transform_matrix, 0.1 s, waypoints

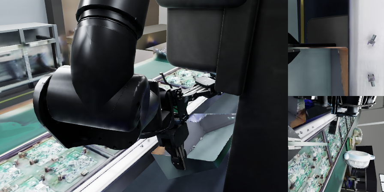R 77 -142 101, 45 86 -24, 88 -47 -3, 7. L -25 70 -7, -29 -5 -96, 2 -100 4, 3. Camera -260 585 450, 53 -75 -40, -81 -58 0
right matrix: 0.142 0.883 0.447 0.077 0.198 -0.468 0.861 -0.142 0.970 -0.034 -0.241 0.101; gripper: 0.007
left matrix: 0.957 0.023 -0.288 -0.025 0.010 -0.999 -0.047 0.070 -0.289 0.042 -0.956 -0.007; gripper: 0.003

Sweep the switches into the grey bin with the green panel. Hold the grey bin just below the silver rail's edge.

right matrix: 0.141 0.883 0.448 0.077 0.183 -0.467 0.865 -0.132 0.973 -0.040 -0.227 0.101; gripper: 0.000
left matrix: 0.957 0.025 -0.289 -0.025 0.013 -0.999 -0.044 0.080 -0.290 0.039 -0.956 -0.007; gripper: 0.000
